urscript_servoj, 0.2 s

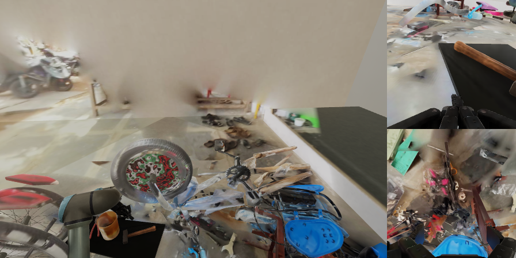R joints 45 -126 111 -95 -71 -42, 374 -362 432, 45 1 -89, -2 100 1, 88. L joints 141 -42 79 -77 -133 -33, 374 697 16, 17 -87 -46, -97 -23 7, 0. Camera -113 -180 1201, 73 50 -46, 57 -82 0
servoj([0.7935, -2.2018, 1.9342, -1.6528, -1.2423, -0.7244]) # right
rq_move(0) # right
servoj([2.4679, -0.7253, 1.3727, -1.3370, -2.3198, -0.5691]) # left
rq_move(255) # left

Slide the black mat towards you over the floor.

servoj([2.4736, -0.7415, 1.3996, -1.3244, -2.2976, -0.5373]) # left
